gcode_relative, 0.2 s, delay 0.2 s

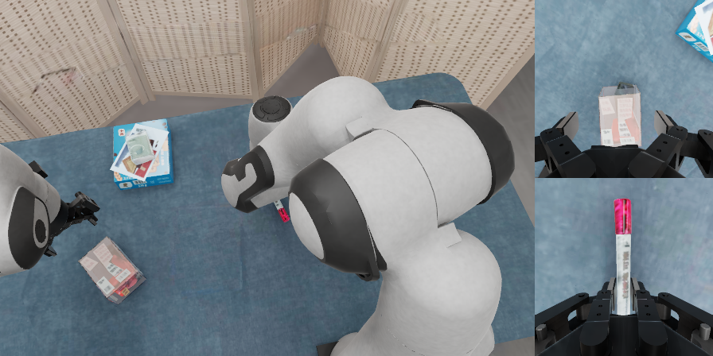R 437 -144 30, -2 0 -100, -21 98 0, 16. L 345 275 181, 1 0 -100, 52 -86 1, 85. Camera 9 -48 999, 42 -9 -90, -20 -98 0

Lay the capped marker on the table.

T1 G91 G1 X-47.6 Y28.5 Z0.8 A0.1 B-0.2 C7.3 S0.4
T2 G91 G1 X0.0 Y0.0 Z0.0 A0.0 B0.0 C0.0 S85.0
